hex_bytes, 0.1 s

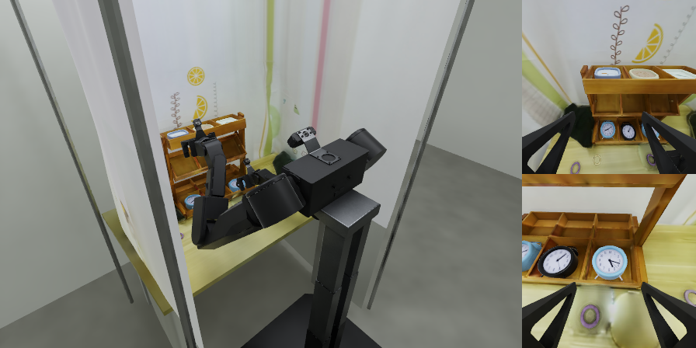R -80 946 1315, -50 61 61, 78 1 63, 97. L -274 627 1143, -53 30 79, 83 -1 56, 99. Base. Camera 1045, 0 56 83, 100 0 0

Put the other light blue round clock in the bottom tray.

done
